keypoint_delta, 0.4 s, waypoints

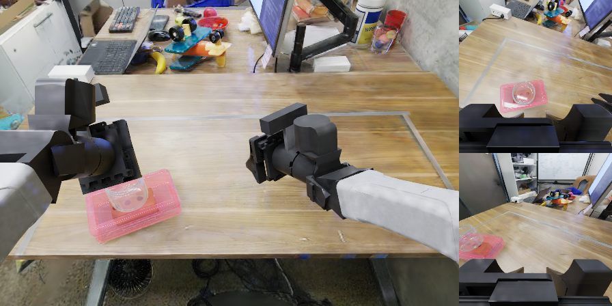R 59 506 447, -54 38 75, 82 4 57, 49. L -199 428 339, -3 73 68, 96 -17 22, 48. Camera 631, -1 73 68, 100 1 0

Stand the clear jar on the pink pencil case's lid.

R500500499496499499503499504 L500500494504503498495502497
